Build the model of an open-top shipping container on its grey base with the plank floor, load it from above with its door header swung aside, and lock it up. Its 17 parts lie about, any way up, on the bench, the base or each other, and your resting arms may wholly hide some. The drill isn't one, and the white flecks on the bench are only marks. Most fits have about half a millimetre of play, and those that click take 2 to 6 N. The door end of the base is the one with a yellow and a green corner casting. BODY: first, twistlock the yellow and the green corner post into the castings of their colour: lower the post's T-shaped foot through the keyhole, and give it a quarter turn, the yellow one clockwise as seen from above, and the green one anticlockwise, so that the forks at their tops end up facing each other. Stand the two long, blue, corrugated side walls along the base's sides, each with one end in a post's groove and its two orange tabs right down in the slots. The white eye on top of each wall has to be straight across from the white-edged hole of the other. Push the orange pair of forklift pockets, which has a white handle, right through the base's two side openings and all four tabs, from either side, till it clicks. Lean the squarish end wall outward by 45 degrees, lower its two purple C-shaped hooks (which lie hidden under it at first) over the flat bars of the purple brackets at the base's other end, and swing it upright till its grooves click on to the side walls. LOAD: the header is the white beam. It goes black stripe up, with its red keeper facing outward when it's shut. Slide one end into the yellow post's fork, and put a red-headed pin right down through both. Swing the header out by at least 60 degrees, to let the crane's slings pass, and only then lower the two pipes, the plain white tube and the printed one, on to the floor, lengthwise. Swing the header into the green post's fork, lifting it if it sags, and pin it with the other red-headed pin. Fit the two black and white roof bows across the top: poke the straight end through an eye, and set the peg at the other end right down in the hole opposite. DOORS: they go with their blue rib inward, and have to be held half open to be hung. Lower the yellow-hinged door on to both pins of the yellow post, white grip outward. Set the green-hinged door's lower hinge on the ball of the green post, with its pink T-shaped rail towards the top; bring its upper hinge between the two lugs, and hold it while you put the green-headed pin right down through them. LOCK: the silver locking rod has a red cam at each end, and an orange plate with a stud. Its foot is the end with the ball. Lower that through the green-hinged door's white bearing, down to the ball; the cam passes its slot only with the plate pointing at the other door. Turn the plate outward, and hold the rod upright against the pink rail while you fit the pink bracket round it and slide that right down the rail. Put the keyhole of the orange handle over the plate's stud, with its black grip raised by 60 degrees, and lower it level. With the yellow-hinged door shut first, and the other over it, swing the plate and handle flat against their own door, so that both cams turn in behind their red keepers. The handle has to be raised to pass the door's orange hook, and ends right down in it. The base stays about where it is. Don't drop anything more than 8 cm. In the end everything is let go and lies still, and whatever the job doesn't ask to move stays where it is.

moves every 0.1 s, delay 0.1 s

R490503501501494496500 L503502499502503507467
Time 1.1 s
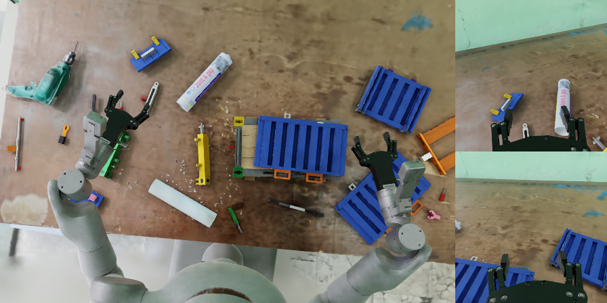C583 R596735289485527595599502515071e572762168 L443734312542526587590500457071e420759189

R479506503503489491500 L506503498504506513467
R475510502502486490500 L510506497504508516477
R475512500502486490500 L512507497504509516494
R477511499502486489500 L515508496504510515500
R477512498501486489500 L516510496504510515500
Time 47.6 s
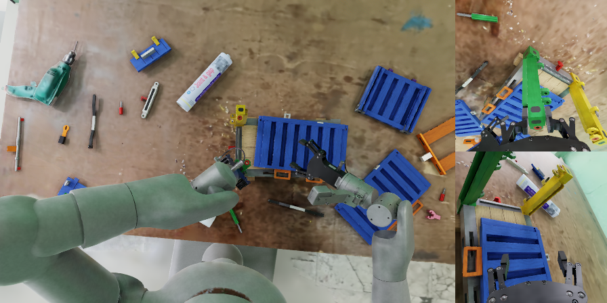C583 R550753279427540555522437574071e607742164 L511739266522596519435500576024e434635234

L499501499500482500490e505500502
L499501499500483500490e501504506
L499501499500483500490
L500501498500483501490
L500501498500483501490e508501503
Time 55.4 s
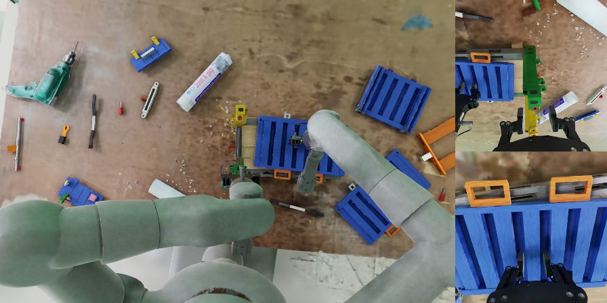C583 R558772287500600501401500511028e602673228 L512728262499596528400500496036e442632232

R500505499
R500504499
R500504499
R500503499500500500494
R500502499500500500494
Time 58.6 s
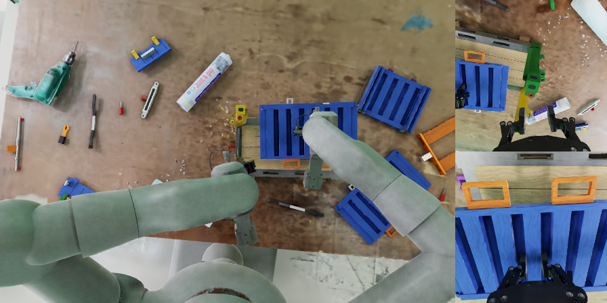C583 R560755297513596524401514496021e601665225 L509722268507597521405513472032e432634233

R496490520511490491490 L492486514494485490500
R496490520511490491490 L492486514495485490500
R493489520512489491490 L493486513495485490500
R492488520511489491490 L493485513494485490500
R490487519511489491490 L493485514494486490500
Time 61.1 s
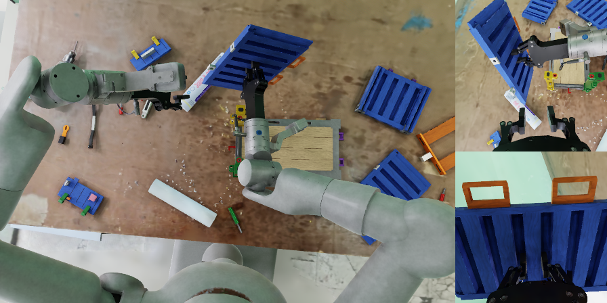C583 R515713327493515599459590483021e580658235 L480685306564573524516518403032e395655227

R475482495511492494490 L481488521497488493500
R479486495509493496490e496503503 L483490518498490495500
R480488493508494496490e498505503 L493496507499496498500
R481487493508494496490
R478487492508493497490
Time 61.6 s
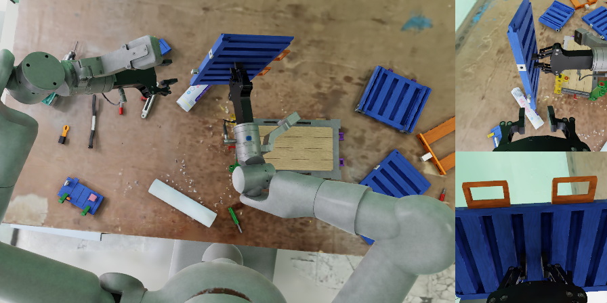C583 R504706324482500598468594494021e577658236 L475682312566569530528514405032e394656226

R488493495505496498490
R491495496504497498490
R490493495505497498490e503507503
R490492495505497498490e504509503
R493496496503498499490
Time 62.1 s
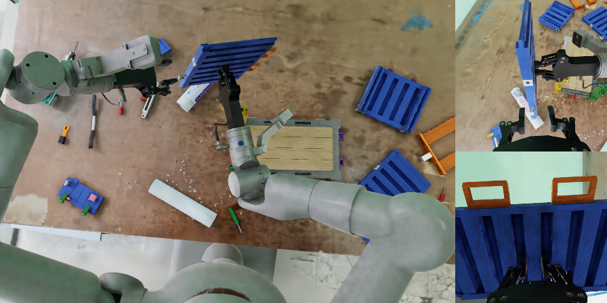C583 R498701322475492597472596501021e576659237 L475682312566569529528513405032e394656226

R495496497
R494495497503498499490
R494495497503498499490e504507502
R495496497503498499490e505509503
R496498498
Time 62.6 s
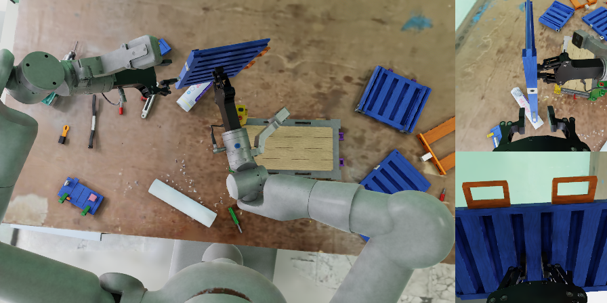C583 R496699320472488595473596504021e576661237 L475682312566569529528513405032e394656226

R498498499
R499498499
Re503505501
Re503505501
hold
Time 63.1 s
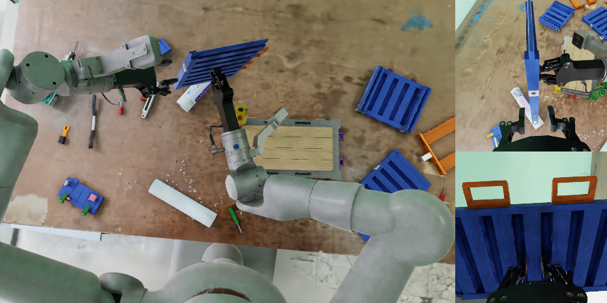C583 R495699320472488595473596504021e577662238 L475682312566569529528513405032e394656226

hold
hold
L506505503
L511510505499501500500
L515513506
L515512507500502500500
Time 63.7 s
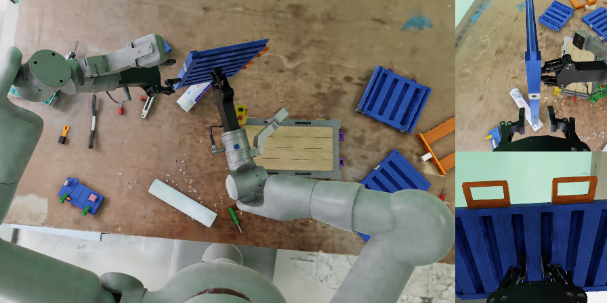C583 R495699320472488595473596504021e578663238 L478685314566569528528512405032e395656228

L510508504
L508506503
L508505503
L507505502
L506505501
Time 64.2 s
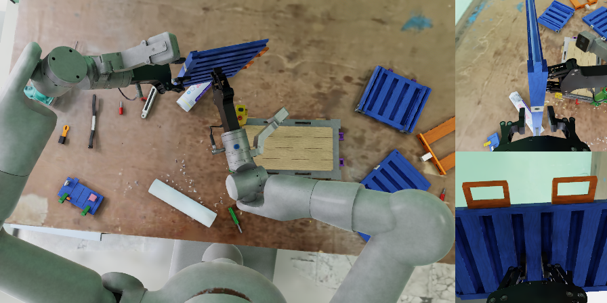C583 R495699320472488595473596504021e578663238 L481689315567569527527512404032e397657231

L507505501
L507505501
L506504501
L506503501
L506504501
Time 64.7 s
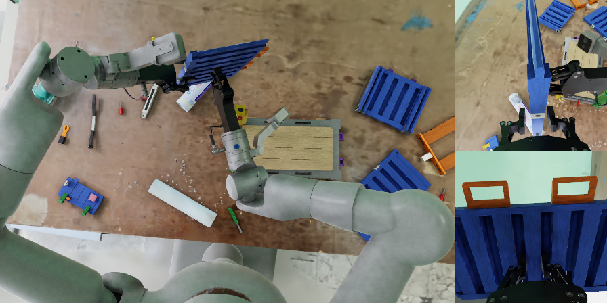C583 R495699320472488595473596504021e578663238 L483691316567569527527512404032e398657232

L505503501
L503501500
L502499500
L502499500
L502499500
L502499500
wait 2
L500500500500500500481
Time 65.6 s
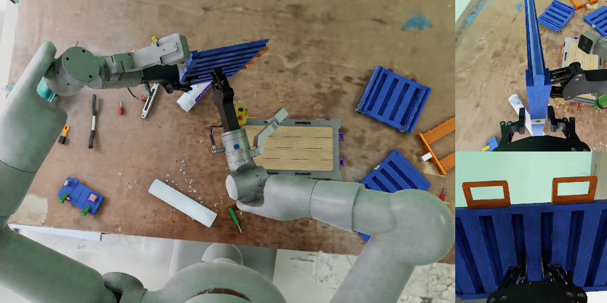C583 R495699320472488595473596504021e578663238 L485691317567569527527512404032e399657233

L500500500500500500481
L500500500500500500487
hold
hold
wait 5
L500500500500500500484
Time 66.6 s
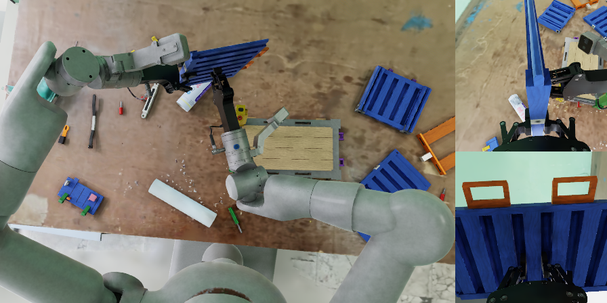C583 R495699320472488595473596504021e578663238 L485691317567569527527512404016e399657233

L500500500500500500484
R500500500500500500514 L500500500500500500484
R500500500500500500507
R500500500500500500506
hold
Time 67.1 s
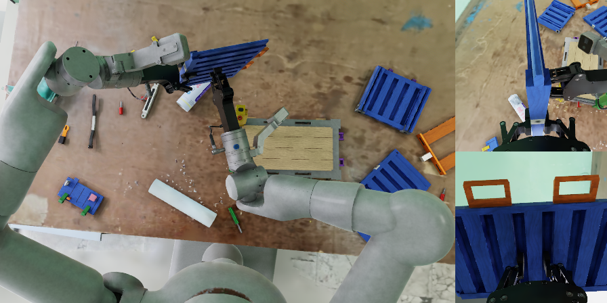C583 R495698320472488595473596505028e578663238 L485692317567569527526512404016e399657233

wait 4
R502501497
R503502493
R504503485e513511500
R505503482e516513500
R505504486
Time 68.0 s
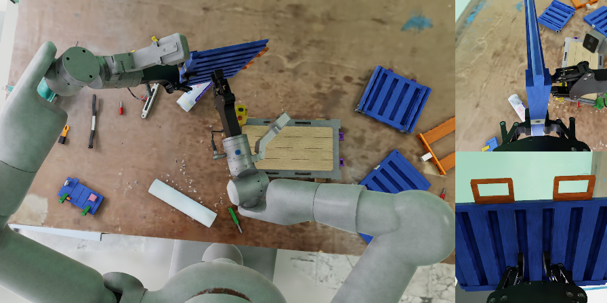C583 R497699315472488595474596505028e581665238 L485692317567569527526512404016e399657233

R503503488
R502501489
R502502490e511513500
R502501492e512517500
R503504493
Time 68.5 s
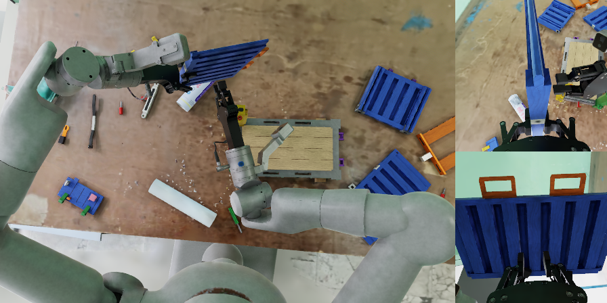C583 R498700310472487595474596505028e585669237 L485692317567569527526512404016e399657233

R502503493
R501501493
R501501494e509515500
R501501496e510518500
R502503498
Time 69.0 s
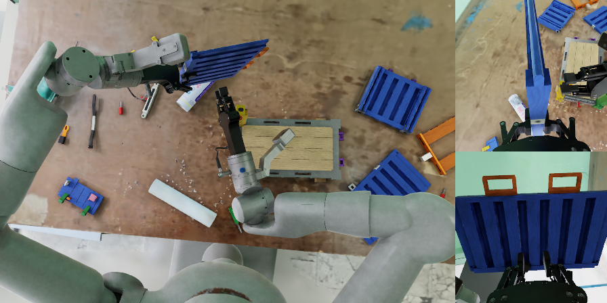C583 R499700307472487595474596505028e588673237 L485692317567569527526512404016e399657233

hold
hold
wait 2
R500501501495500505500
R501502502490501511500
R502501501488502513500
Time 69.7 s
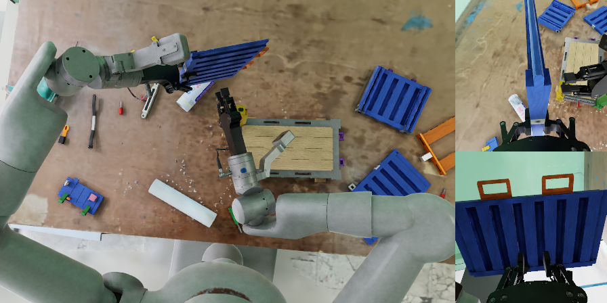C583 R499701307474493596466594498028e590677237 L485692317567569527526512404016e399657233

R502502500487502513500
R503501500487502513500e510518498
R505501500487502513500e511519497
R508505500486503514500
R508504500487503514500
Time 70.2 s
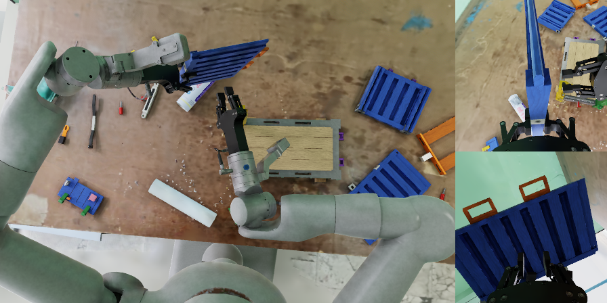C583 R501702307477511597446581478028e595683236 L485692317567569527526512404016e399657233

R509503500488503513500
R511503500488503513500
R513503499488503513500
R514503499488503513500
R516503500488504514500
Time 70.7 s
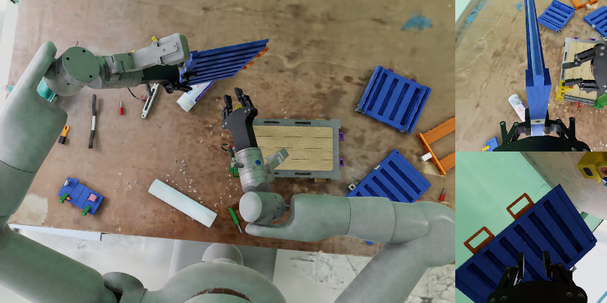C583 R506705307477528593428560465028e600686232 L485692317567569527526512404016e399657233

R518503500488504514500
R520504500489504513500
R522503500489505513500
R523504500489505514500
R525504501489505514500
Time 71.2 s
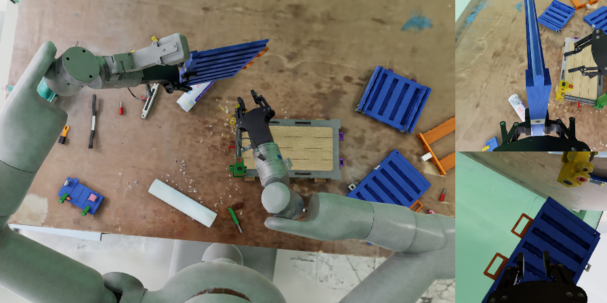C583 R515707306475541588414532460028e608689225 L485692317567569527526512404016e399657233

R529506501489506514500
R531506501489506514500
R533508500489506514500
R535508500490507514500
R537510499490507514500
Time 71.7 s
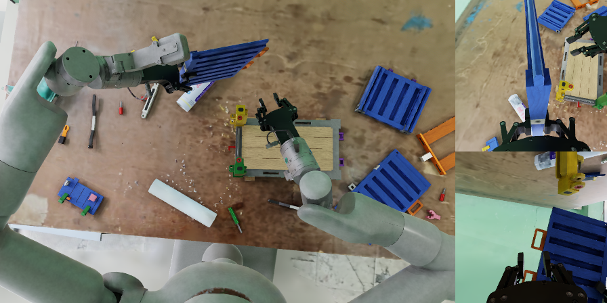C583 R529710305471552580406502465028e617692214 L485692317567569527526512404016e399657233

R539511499490507514500
R527507501494505508500
R526507500495505507500e508508482
R528511496493505510500e509509477
R528511498493506508500
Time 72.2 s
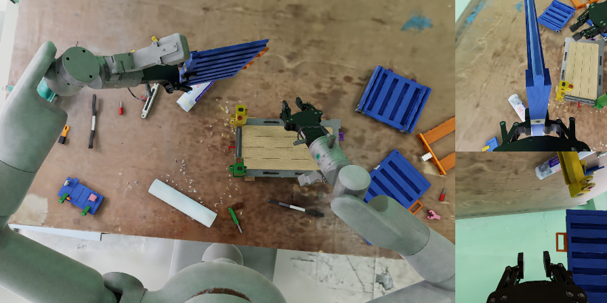C583 R543715304467556576406480474028e623694203 L485692317567569527526512404016e399657233

R529512497494506508500
R531513496493506510500
R532513497493506509500
R531513496494506508500
R532515494494506509500
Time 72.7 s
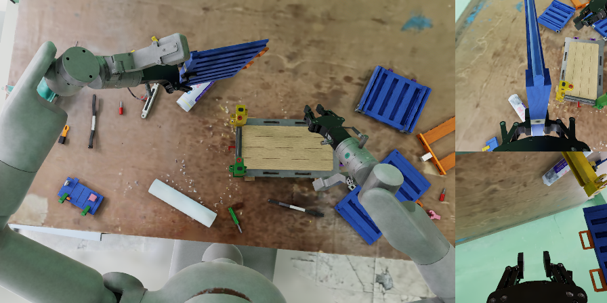C583 R556720302464560572408463485028e627695191 L485692317567569527526512404016e399657233

R533516494494506509500
R533518493493506509500
R533520491492506509500
R532521492493506508500
R531522491493506509500
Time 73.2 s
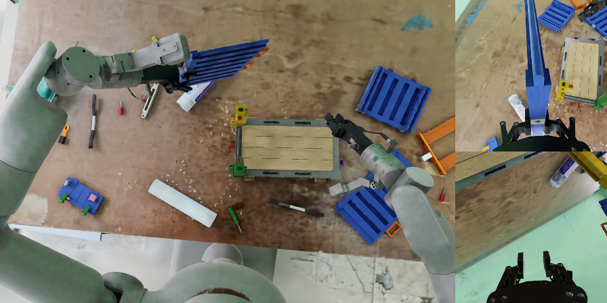C583 R571728299461561569415448498028e628695180 L485692317567569527526512404016e399657233

R530524489493505510500
R529523490493505509500
R527525490493505510500
R523525491493505510500
R521524491494505508500
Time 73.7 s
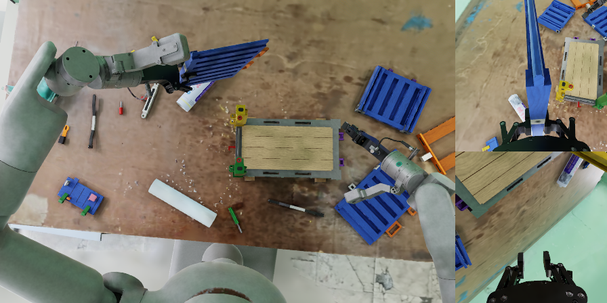C583 R584739294455561565426434511028e629694173 L485692317567569527526512404016e399657233

R513516494496503505500
R510514495496502505500
R507513496497501506500
R507514496497502505500
R506512497498502503500
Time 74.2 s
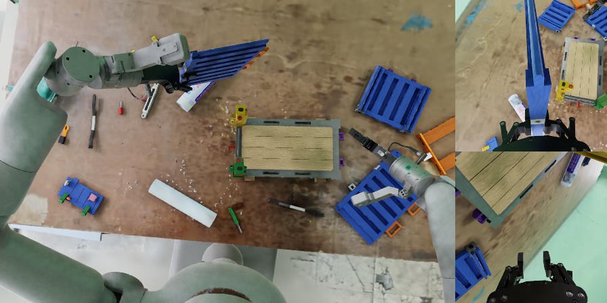C583 R588745292451560563433428517028e629694171 L485692317567569527526512404016e399657233

R505509498498501503500
R505508498498501503500
R503508498498501503500
R502508498498501502500
R502507498499501502500
